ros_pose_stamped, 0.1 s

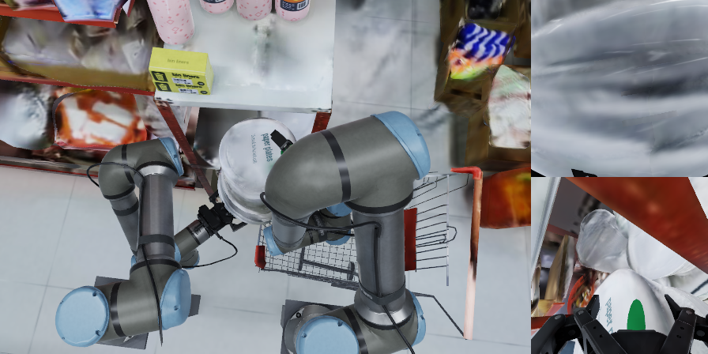R 509 -115 -145, 66 47 -59, -20 -64 -74, 88. L 392 -13 -393, 70 -71 -8, -71 -71 0, 88. Camera 88 -114 893, 28 3 -96, 12 -99 0
right_pose: {position: {x: 0.5087, y: -0.1152, z: -0.1454}, orientation: {x: -0.859, y: 0.234, z: -0.289, w: 0.351}}
right_gripper: {position: 0.0876}
left_pose: {position: {x: 0.3920, y: -0.0126, z: -0.3930}, orientation: {x: 0.679, y: -0.281, z: 0.626, w: 0.260}}
left_gripper: {position: 0.0876}

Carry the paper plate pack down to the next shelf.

right_pose: {position: {x: 0.5142, y: -0.1023, z: -0.1545}, orientation: {x: -0.860, y: 0.233, z: -0.289, w: 0.351}}
left_pose: {position: {x: 0.3945, y: -0.0012, z: -0.4030}, orientation: {x: 0.682, y: -0.279, z: 0.623, w: 0.262}}
